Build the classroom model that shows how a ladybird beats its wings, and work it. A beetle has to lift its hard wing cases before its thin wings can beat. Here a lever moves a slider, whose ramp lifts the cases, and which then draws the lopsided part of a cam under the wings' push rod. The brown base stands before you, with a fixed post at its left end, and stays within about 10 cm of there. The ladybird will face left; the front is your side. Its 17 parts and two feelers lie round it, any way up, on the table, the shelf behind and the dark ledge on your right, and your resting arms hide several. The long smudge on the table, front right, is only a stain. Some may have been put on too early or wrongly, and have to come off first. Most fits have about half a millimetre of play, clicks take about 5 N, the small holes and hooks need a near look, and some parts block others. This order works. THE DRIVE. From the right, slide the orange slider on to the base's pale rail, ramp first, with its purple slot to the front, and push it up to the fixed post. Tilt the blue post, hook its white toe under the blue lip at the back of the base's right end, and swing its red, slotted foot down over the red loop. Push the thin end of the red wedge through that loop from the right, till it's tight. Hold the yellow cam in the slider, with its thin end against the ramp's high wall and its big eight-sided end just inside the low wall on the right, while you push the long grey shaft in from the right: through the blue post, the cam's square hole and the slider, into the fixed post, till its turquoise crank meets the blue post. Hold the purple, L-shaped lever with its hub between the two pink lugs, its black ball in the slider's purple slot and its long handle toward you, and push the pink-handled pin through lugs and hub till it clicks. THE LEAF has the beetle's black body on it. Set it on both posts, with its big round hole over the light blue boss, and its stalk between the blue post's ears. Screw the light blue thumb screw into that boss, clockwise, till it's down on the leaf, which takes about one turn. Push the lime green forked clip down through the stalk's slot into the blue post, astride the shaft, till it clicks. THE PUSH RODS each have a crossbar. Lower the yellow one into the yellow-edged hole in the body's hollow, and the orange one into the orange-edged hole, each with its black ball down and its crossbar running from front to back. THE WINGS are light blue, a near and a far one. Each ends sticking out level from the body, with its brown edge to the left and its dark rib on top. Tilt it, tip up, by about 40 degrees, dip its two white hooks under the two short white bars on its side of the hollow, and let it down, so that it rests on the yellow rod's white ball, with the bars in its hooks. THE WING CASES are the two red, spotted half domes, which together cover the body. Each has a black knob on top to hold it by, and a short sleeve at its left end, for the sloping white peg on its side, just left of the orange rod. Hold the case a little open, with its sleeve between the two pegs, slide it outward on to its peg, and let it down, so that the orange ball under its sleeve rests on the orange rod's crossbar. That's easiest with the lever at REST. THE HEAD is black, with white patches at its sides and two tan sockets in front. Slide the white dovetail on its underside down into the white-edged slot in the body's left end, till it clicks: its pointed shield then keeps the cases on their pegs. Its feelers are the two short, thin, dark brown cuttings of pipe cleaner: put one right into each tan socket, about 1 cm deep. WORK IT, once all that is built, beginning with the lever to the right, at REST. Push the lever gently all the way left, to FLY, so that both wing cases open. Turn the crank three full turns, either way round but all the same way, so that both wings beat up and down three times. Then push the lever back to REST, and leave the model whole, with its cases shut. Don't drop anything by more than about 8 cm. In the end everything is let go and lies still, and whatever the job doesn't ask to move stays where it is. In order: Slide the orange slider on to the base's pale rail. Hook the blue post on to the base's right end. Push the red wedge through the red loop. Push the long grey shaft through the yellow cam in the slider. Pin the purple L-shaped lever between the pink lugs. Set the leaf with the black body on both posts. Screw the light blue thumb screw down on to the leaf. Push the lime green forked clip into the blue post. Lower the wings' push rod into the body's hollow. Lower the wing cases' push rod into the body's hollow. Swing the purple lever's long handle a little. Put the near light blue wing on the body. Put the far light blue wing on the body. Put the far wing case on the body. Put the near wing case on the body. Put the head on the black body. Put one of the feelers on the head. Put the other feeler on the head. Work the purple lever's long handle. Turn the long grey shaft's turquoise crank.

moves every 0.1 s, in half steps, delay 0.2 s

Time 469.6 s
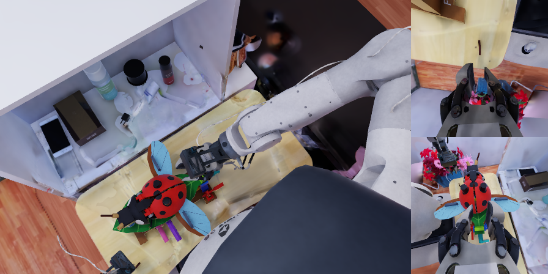C573 R480726294422550463457499590027e589645334 L435776224523594526574501432021e404638208

L507516504
L507514504
L505514503
L505516503499498497500
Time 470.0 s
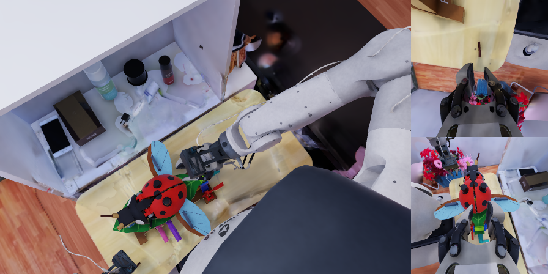C573 R480726294422550463457499590027e589645334 L436779225524593526574500433021e405642209

L503512502
L503506499
L503502499
hold
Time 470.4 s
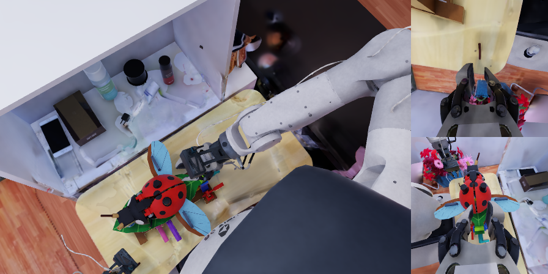C573 R480726294422550463457499590027e589645334 L436781225524593527575500433021e405645209

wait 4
L505516503
L509530508
L507526507
L504520508
L503520507
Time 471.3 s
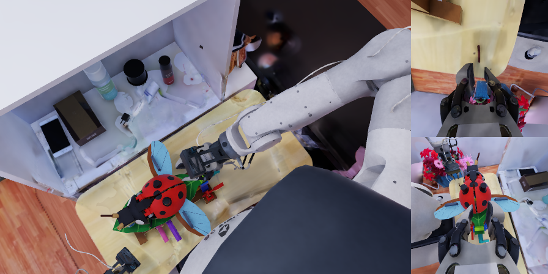C573 R480726294422550463457499590027e589645334 L438785226525593526575499433021e406648211

L506518506
L504516505
L502510504
L501508503
